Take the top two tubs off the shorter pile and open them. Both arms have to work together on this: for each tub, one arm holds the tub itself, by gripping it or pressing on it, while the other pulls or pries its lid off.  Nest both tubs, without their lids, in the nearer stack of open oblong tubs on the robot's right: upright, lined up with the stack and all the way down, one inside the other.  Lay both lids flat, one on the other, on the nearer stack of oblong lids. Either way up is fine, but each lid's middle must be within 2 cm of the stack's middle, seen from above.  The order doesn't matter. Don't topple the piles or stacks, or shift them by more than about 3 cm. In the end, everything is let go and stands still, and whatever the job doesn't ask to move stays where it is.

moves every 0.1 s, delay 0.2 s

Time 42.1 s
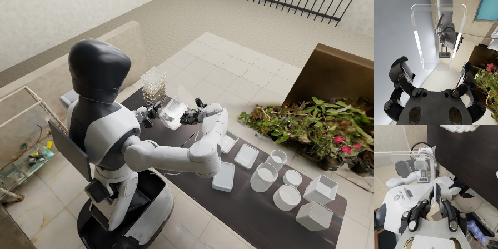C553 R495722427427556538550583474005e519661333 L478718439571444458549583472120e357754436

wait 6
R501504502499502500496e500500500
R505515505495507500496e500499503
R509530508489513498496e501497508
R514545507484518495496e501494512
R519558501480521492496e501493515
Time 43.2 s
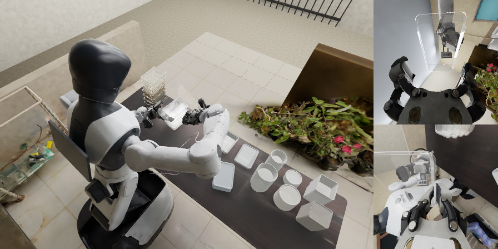C553 R498728429432560542547580462005e519661334 L478718439571444458549583472120e357754436

R526568489476522488496e501493518
R532573475474521484496e500493519
R536571462474519482495e500493520 L499497500
R538562451474515480496e500494519 L499498500
R536549447475511480496e500495518
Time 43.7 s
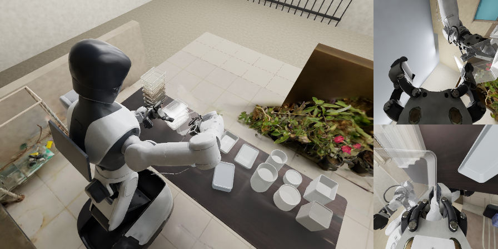C553 R514761422468589532537543418005e519658341 L477719439572444458549583472121e357754436

R531535450479507482496e500496516
R523523459484504486496e499497512
R513512475491502492496e500499507
R504505491496500497496e500499503
R500501498
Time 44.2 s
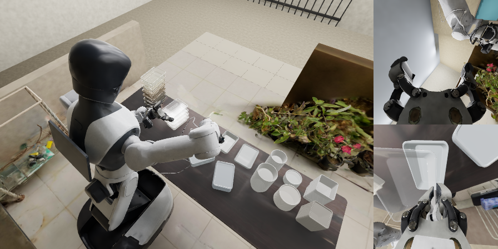C553 R530777400498600502531503405005e519656348 L477719439571444458549583472121e356754436

hold
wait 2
R501501498498499495496 L489508506
R504502495495499491496 L478516512
R499502496496499494496 L484515511
R500504497495499491496e496493521 L485515510
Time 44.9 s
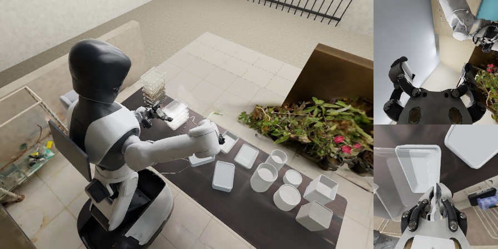C553 R531778398505600497531496405005e519655351 L473721441571443458549582472121e354754436

R502506494493499487496e494492532 L478517512
R500505494494498492496 L485515510
R499508494494498492496 L485514510
R502511495493498488496 L479515512
R497518497495498492496e493504540 L476521514
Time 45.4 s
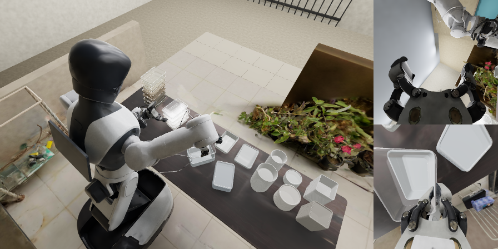C553 R534780396523597489530482406005e517654361 L465728446571443458549582472121e347753437

R496520498497499496496e491504539 L478519513
R502512496497499496496 L487512509
R501511498 L490510507
R500512499 L488509506e491496509
R499512500e496505515 L488510507e490495510
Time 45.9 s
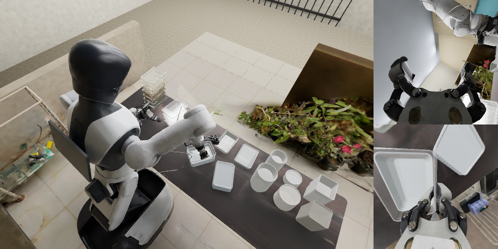C553 R533787395532593484530474408005e515657374 L455735451571443458549582472121e342752439

R499509500e494502516 L492508504
R501506498 L494506503
R501505498 L495505504
R501504500 L495504504
R500504500 L496503503e495496509
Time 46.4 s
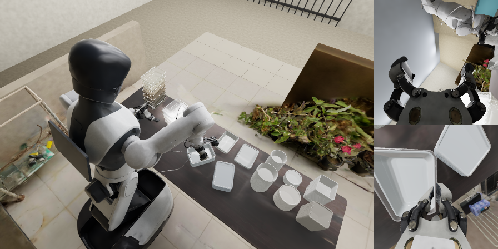C553 R533791395532593484530474408005e515659378 L451739453571444458549583472121e339750441

R500504500 L496504502e494496510
R500503500 L496504501
R500503501e497500507 L497503502
R500502501e497500507 L498502502
L499501501
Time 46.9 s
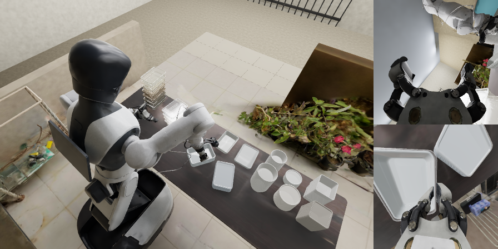C553 R533793396532593484530474408005e515660379 L449740455571444458549583472121e337749444

Le498498505
Le498498505
hold
hold
hold
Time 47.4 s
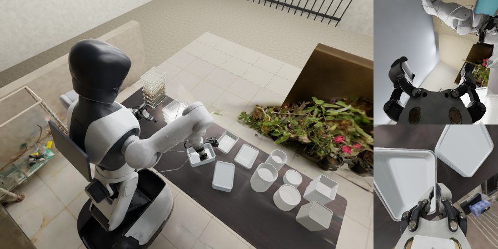C553 R533793395532593484530474408005e514660380 L448741455571444458549583472121e337749445

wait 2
R500500500500500500514
R500500500500500500509
R500494500500500500505
R500488500
R500477500500500500517
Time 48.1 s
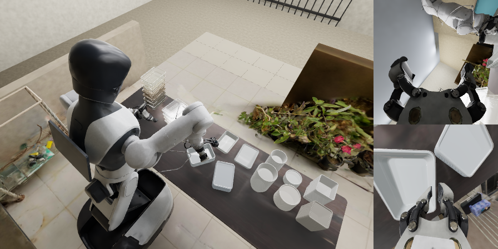C553 R533792395532593484530474408014e514658379 L449741455571444458549583472121e337749445

R500469500500500500517
R501479501500499500510
R501492501e495493500
hold
hold
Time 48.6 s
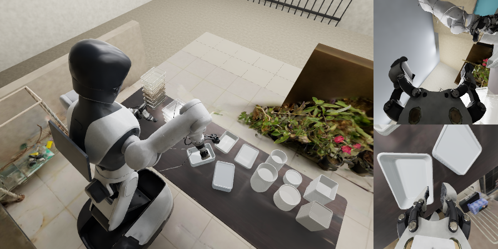C553 R533783396532593484530474408029e512652376 L448741455571444458549583472121e337749445

hold
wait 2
R500500503e499500502
R503499512e497501507
R507498525502498501500e494501513
R509497538503497502500e491502518
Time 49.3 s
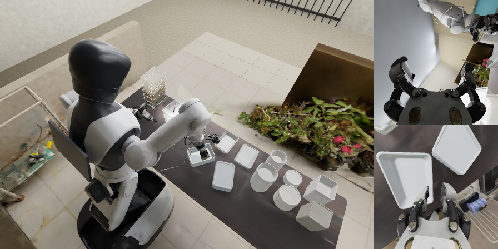C553 R533783397531593483530473408029e510651379 L448741455571444458549583472121e337749445

R508495549503496502500e488503523
R505493561503494503500e485505528
R498491569504492504500e482506530
R490489575504491505500e480508531
R480487577504490506500e478510531
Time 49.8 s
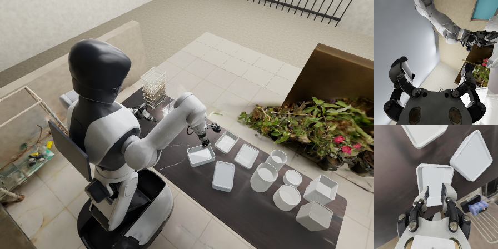C553 R535780422526596490539480410029e504653390 L448741455571444458549583472121e337749445

R471485579504489507500e476511531
R462484575503488509500e474512530
R454483570502488509500e474513527
R451483562502488508500e475513524
R448484553502489508500e476512520
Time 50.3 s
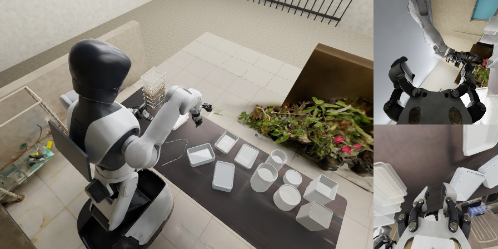C553 R518772459511599498558492419029e492658404 L448741455571444458549583472121e337749445

R451485542501490508500e479511517
R458487533501491507500e482510513
R469490523501493504500e486508510
R481494513500496502500e492505506
R491498506e497503503
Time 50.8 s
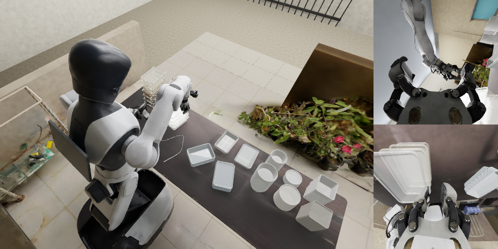C553 R496765479499600500571501429029e483663412 L448741455571444458549583472121e337749445

R498500503
hold
hold
hold
R499502501
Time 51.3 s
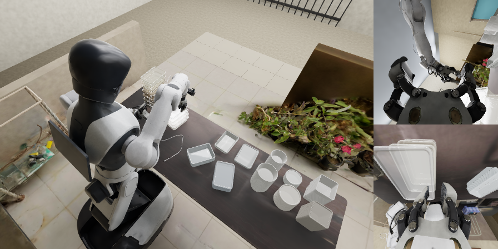C553 R494764480498600500572502430029e481664413 L448741455571444458549583472121e337749445

R497505501
R497506501
R497506502
R497506502500499500500e508507499
R497506502e510507498
R497506502
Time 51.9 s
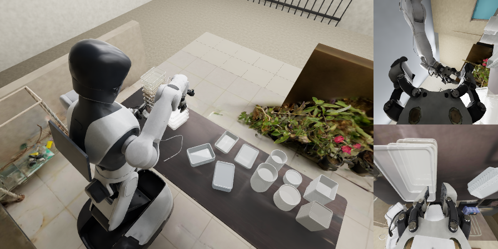C553 R493767480499600499573500431029e482666414 L448741455571444458549583472121e337749445

R500507501
R502506500
R501505500
R502504501
R502504501e508505498
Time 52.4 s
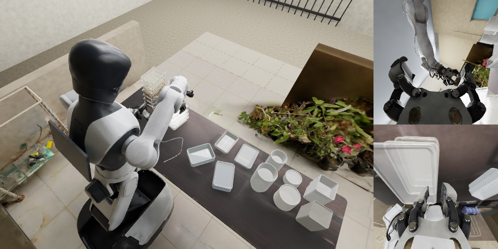C553 R492770480498600499573501431029e484668414 L448741455571444458549583472121e337749445

R502504501e509506497
R499505501
R500500500
R500500500
R500500499
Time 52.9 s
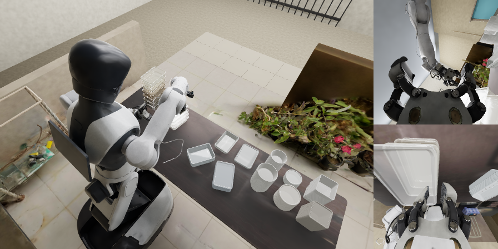C553 R492771481498600500573501431029e486670414 L448741455571444458549583472121e337749445

hold
R500500499500500500471
R500500499500500500471
R501501500500500500484
R501500500500500500495
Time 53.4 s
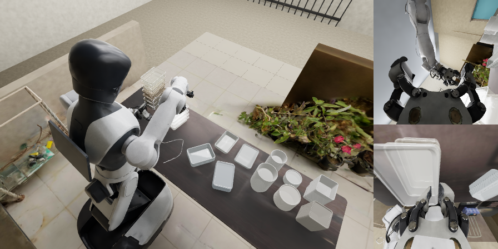C553 R492771481498600500573501431006e486670413 L448741455571444458549583472121e337749445

R500500500500500500495
R500500500500500500495
R500492499
R500484499501500501495
R499475495505498506495
R498471489507497510495
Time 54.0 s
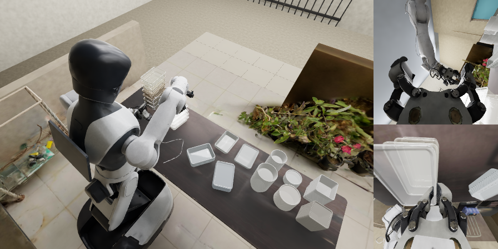C553 R492768480498600500573502431006e488666410 L448741455571444458549583472121e337749445

R499469479509497512495
R497471472511496514495
R496473466510496515495
R496474466510496515495
R496474466510496514495
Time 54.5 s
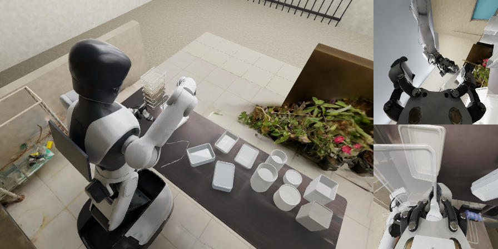C553 R491755469474595516574530439006e500654393 L448741455571444458549583472121e337749445

R497475465510497514495
R497476465510497514495
R497476465510496515495
R497475465511496515495
R498476465510497514495
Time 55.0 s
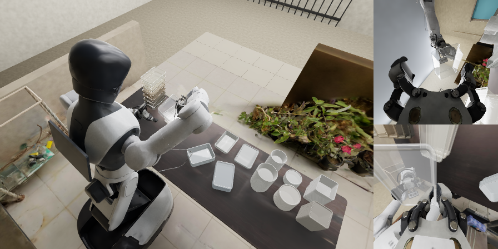C553 R488742452449581529567559454006e513650367 L449741455571444458549583472121e337749445

R497476465510496514495
R497476466511496515495
R498480472508498512495
R499485479506498508495
R499491489503499504495
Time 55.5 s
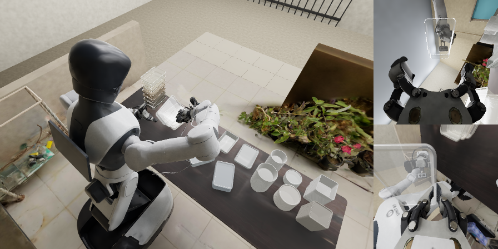C553 R487731434429559538552580470006e518655345 L449741455571444458549583472121e337749445

R500498497
hold
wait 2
L516488492
L532476483
L537468477
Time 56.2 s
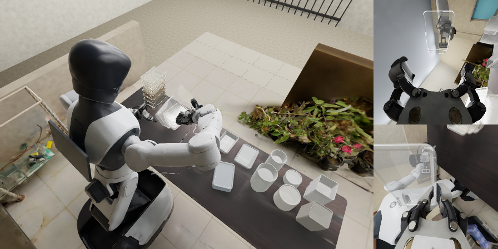C553 R487729432427556539549583473006e519658339 L451740454573445459548583472121e339749445

L537468477
L537468477
L537468477
L531473481
L525478485
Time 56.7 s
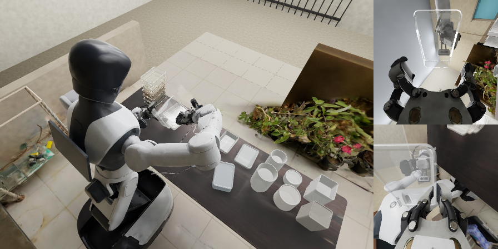C553 R487729432427556539549583473006e519658339 L471724443572444459548583472121e348752443

L515488491500500500460
L507493495500500499460
L502498498501501500460
L501498499500501500460
L501498498500500499460
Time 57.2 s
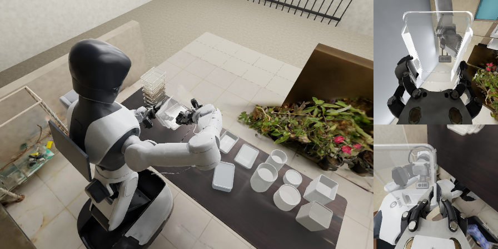C553 R487729432427556539549583473006e519658339 L477719439572444459548583472101e354753442

L501498498500500499460
L501497499
L500497499
L500497499
L500497499
R501500499 L500497499
R502500498 L500497499
R505497496 L500498499
R509495495 L500498499
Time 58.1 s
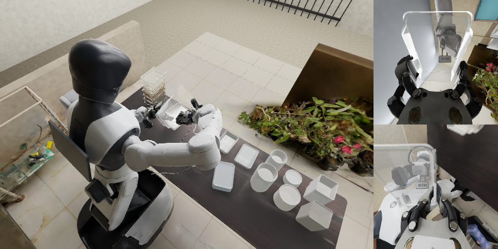C553 R487728432427556539549583473006e518658338 L478719439572444458548583472101e355753443

R513492494
R516491493
R518489493
R518487494
R512492497
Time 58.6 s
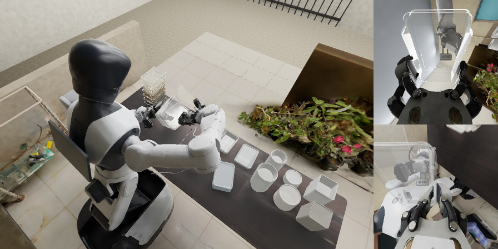C553 R492725428426556538549583473006e518658336 L477718439571444458549583472101e355753442

R505497500
hold
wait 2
R506504500500500498495e500501500
R517516499500502495495e502502502
R532533498499504490495e503504504
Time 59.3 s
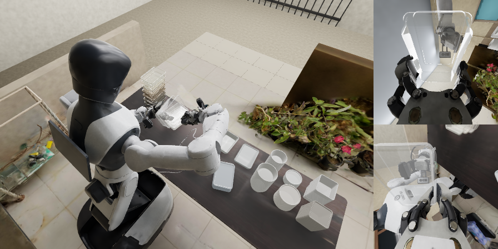C553 R495723427427557538550582473006e518658334 L478718439571444458549583472101e355753442

R547549493496505485495e505506507
R559559486494504482495e506509509
R568566478493503479495e507510511
R573570467492502477495e507511511
R574569456490499477495e507512511
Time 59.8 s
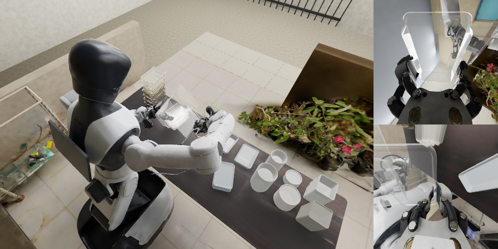C553 R521749421449578538570563465006e520662337 L478718439571444458549583472101e355753442

R573564447489496478495e507514512
R569557442488494479495e506514511
R562549439487492481495e506514510
R554539440487490484495e505513509
R545530444487490487495e504512508
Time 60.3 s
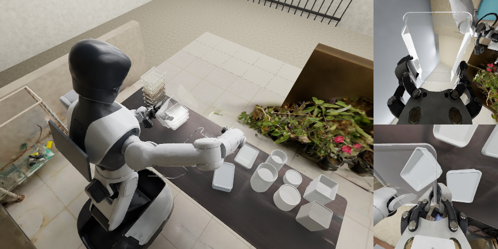C553 R558779394483597518591522465006e523667342 L478718439571444458549583472101e355753442

R535522453489491490495e503510507
R524514465492493494495e502508505
R514508479495496497495e501505503
R506503492498498498495e501502502
hold
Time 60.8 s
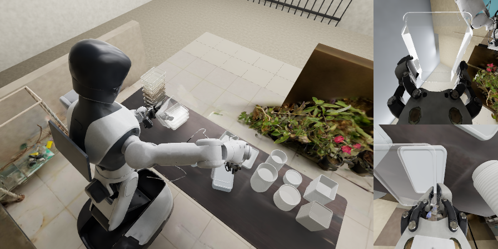C553 R574789373497600500597503476006e524672344 L478718439571444458549583472101e355753442

hold
hold
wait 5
R505504500
R509507500
R511512500
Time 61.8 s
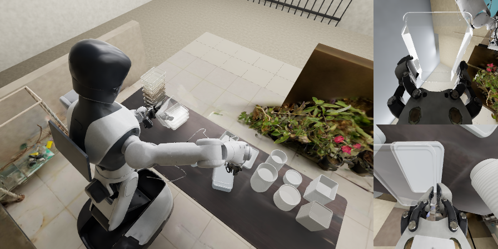C553 R575790373498600499597502477006e525673346 L478718439571444458549583472101e355753442

R510515500
R506512499
R503510499
R501510500
R500510500
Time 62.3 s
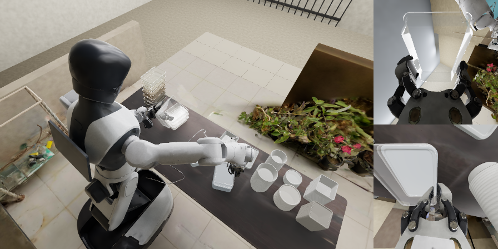C553 R578796373498600499597502477006e526678349 L478718439571444458549583472101e355753442

R500509500
R500507501
R500506500
R501506500
R501506500
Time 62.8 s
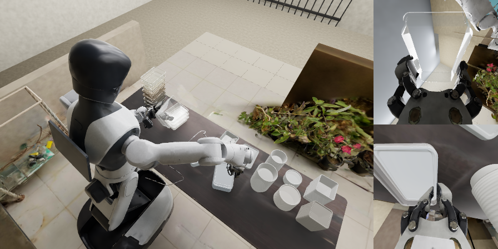C553 R578800372498600499597502477006e526681351 L478718439571444458549583472101e355753442

R500504501
R500502501500499500514
R501501501500499500508
hold
hold
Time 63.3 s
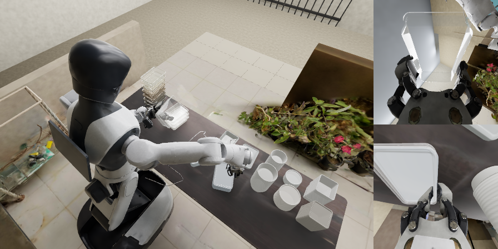C553 R578802373498600499597502478015e526683352 L478718439571444458549583472101e355753442

hold
hold
R499490501501501501515
R497480502501501501515
R487471508502502504509
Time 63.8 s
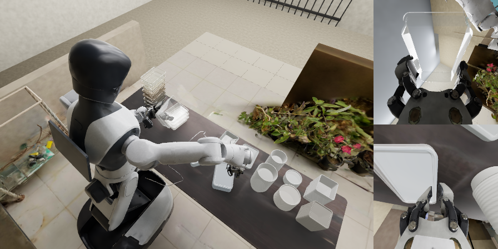C553 R578800373498600499597502478019e526681351 L478718439571444458549583472101e355753442

R476467514503502508500
R468466522504502510500
R463467525505503511500
R461467526505503512500
R461467524505503512500
